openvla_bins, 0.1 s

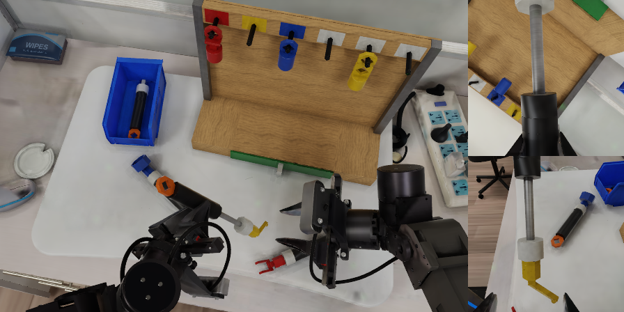R 83 112 652, -89 4 46, 19 -87 45, 46. L -53 76 608, 40 -62 68, -76 18 62, 24. Camera 817, 0 -41 -91

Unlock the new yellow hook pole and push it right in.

126 130 128 128 128 128 136 127 128 127 128 128 128 0
